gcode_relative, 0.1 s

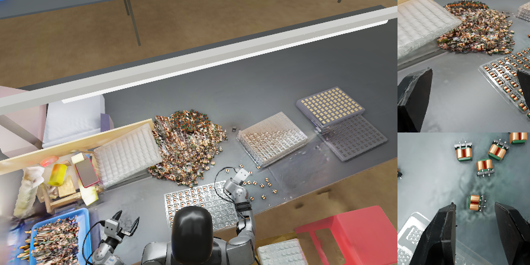R 338 -208 42, 36 -32 -88, -67 -75 0, 35. L 159 285 182, 90 -35 -25, -34 -94 9, 80. Camera -87 -10 1133, 57 0 -82, -1 -100 -1

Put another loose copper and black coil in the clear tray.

T1 G91 G1 X0.2 Y-0.7 Z-2.0 A-0.1 B0.0 C-1.3 S35.0
